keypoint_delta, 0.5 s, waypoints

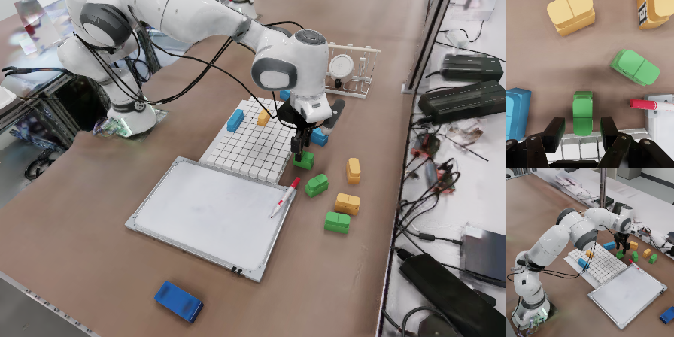R 90 657 621, -2 100 0, -47 0 -88, 47. Camera 722, -8 76 65, 99 11 0

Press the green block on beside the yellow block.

R501531500501500494506500502
